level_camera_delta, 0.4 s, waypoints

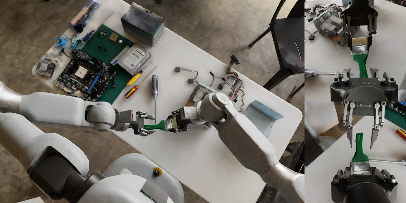R 69 1060 173, -50 87 -6, -11 0 99, 45. L 6 1051 170, 62 78 3, 5 0 -100, 53. Camera 1148, 0 97 26, 100 0 0

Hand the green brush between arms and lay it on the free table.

R509500494500497500455 L477472506500496500489
